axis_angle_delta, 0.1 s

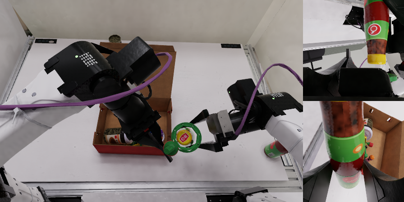R 179 -119 197, -15 94 -31, 93 24 28, 52. L 136 -30 281, -15 -48 -86, 49 -80 36, 5. Camera -1 5 702, 51 -4 -86, -2 -100 4

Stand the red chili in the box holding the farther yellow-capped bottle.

right position: -0.3 0.2 0.3; rotation: 0.83 0.55 0.06 1.8; gripper: 1.1
left position: 0.7 0.1 -1.6; rotation: 0.29 -0.91 0.29 2.1; gripper: 0.0
